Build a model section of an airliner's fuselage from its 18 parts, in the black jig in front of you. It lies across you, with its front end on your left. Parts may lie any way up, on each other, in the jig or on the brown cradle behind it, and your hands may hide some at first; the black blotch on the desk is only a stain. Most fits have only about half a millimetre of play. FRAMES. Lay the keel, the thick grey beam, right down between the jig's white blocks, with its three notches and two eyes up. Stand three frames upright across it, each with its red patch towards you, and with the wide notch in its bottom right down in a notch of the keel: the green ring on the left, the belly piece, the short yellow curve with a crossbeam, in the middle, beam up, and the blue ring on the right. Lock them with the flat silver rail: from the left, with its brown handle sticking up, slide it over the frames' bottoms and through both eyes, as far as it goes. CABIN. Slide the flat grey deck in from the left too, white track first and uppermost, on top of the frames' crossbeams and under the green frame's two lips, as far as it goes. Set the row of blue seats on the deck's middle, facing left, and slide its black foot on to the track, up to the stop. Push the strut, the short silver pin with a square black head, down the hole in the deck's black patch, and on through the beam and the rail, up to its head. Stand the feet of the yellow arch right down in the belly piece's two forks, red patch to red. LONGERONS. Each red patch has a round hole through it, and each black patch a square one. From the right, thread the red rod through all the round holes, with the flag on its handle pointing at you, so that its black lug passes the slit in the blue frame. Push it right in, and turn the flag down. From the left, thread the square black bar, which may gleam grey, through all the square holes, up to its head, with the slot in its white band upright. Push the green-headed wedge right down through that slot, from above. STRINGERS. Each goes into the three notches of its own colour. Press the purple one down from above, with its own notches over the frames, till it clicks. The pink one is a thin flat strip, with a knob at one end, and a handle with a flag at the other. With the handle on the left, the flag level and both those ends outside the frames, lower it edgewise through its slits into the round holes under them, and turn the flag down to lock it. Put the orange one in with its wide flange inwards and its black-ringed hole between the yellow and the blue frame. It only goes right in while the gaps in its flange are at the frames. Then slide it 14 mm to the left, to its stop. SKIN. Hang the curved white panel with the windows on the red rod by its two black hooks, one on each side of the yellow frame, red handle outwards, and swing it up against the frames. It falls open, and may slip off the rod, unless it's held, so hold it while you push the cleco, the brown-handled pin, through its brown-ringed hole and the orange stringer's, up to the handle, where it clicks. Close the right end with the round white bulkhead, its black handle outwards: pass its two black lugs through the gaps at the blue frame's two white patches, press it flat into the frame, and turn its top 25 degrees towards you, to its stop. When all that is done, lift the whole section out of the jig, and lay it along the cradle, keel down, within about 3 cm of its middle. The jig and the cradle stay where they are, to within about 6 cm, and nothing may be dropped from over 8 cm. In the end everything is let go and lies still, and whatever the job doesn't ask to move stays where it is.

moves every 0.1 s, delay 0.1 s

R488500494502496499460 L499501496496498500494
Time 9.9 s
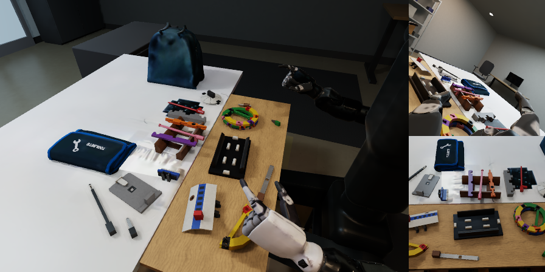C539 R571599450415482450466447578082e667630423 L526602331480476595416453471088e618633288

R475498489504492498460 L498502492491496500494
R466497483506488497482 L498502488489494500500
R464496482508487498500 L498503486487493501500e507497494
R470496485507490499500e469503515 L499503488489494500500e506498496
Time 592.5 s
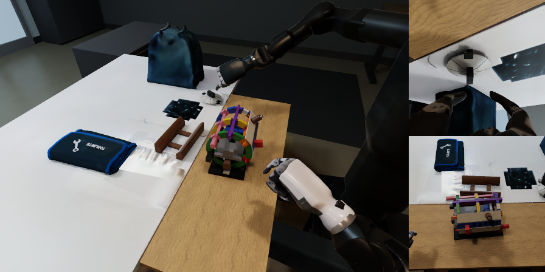C539 R512623477451573548427496432030e603559484 L530608338436558550476423559019e596602245

R487519523506502499500e489519491 L494501476512492491500e535510504
R491514514504501499500e493516494 L493503472514490489500
R499511504 L494503472514490489500
R502505500 L494503472513491490500e531507506
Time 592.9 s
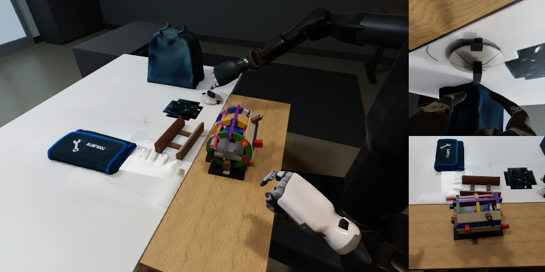C539 R509627483452570553426500433030e600562482 L527608329439557555460418540019e606604246

R502503501 L494502472513491490500e531510509
R501502501 L494502472514490490500
R501502501 L494502473514490489500
R501501501 L494501473514491490500
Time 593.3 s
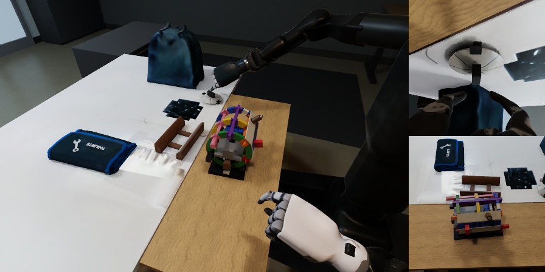C539 R509627483452570553426500433030e600563482 L525608320440554558446418520019e614605248

L494500475512491491500e519507509
L496502483507494494500e516509511
L498501487507495495500
L498501488507496495500
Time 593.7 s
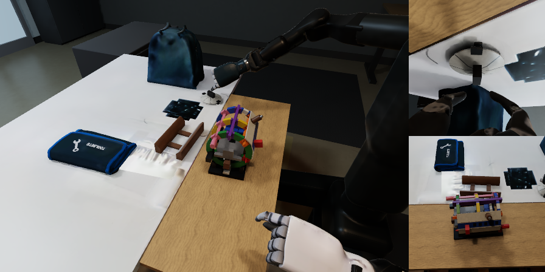C539 R509627483452570553426500433030e600563482 L523608311439551561436423501019e620607250

L498501488506496495500
L498501490505496496500e508506507
L499502494503498498500e507507508
L499501495503498498500
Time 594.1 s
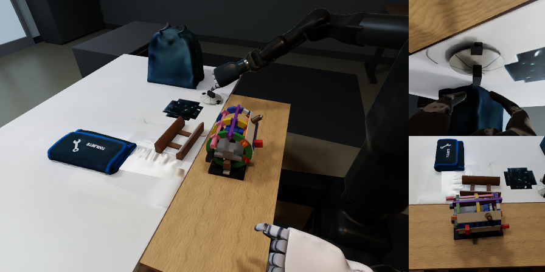C539 R509627483452570553426500433030e600563482 L522608307439550562433426492019e622608251

L499501494503498497500
L499501493504498497500
L499501493504497497500e506506507
L499501495502498498500e506507508
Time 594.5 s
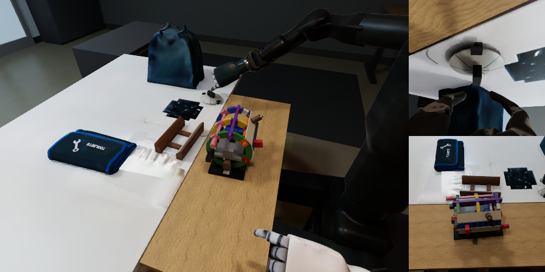C539 R509627483452570553426500433030e600563482 L521608305439549563430429487019e623609253

hold
hold
hold
hold
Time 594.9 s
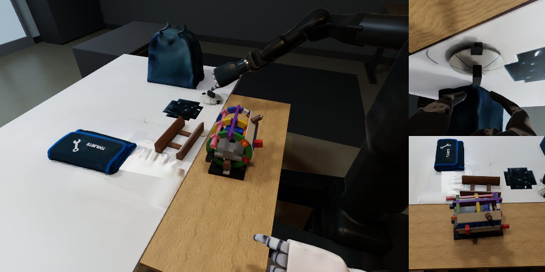C539 R509627483452570553426500433030e600563482 L521608304438549562430430485019e624610254

R497505504
R495508506
R494509506
R495508503
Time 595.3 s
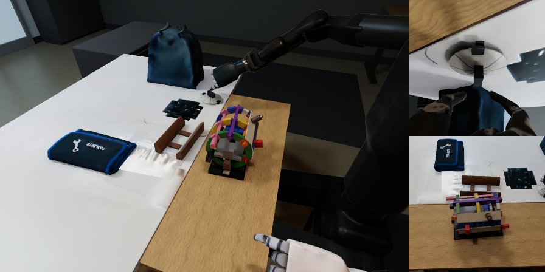C539 R508629485452570553426500433030e599564481 L521608304439549562430430485019e624610254

R496507503
R496507503
R496507503
R496507503
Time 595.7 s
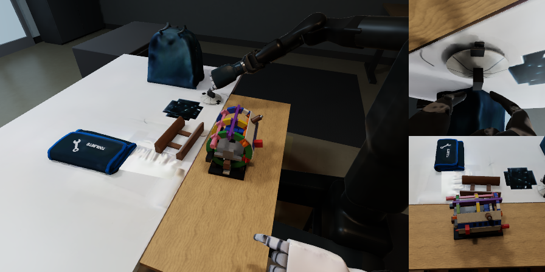C539 R506631487452570553426500433030e597566480 L521608304439549562430430486019e624610254

R497506502
R499503501
hold
hold
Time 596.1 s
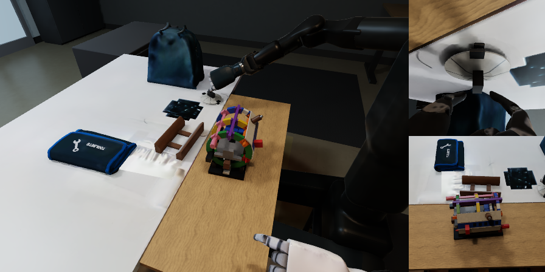C539 R505632487452570553426500433030e596567479 L521608304439549562430430486020e624610254

hold
R499502501
R498504502
R498505503
R498506502
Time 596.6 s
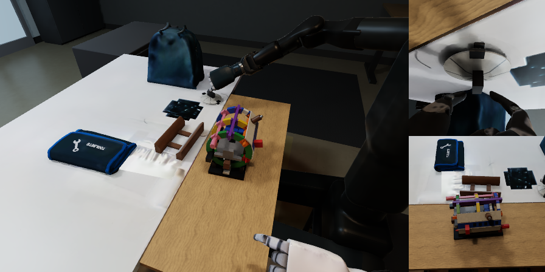C539 R505633488452570553426500433030e596568478 L521608304439549562430430486020e624610254

R497506501
R497506501
R497505501
R497505502
